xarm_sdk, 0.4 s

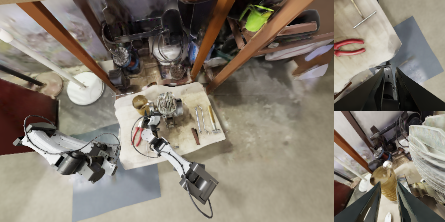R 285 22 186, 88 43 -22, 31 -85 -42, 34. L -38 175 138, -5 -27 -96, -98 17 0, 26. Camera 136 -127 877, 25 5 -97, 20 -98 0
right.set_servo_cartesian([284.8, 21.7, 186.4, -118.1, -61.5, -38.9])
right.set_gripper_position(291)
left.set_servo_cartesian([-38.5, 175.2, 137.5, 180.0, -15.6, -100.0])
left.set_gripper_position(221)

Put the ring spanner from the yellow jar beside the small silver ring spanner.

right.set_servo_cartesian([289.6, 22.6, 191.1, -117.3, -62.6, -40.0])
right.set_gripper_position(298)
left.set_servo_cartesian([-38.3, 175.0, 137.4, 180.0, -15.6, -100.0])
left.set_gripper_position(218)
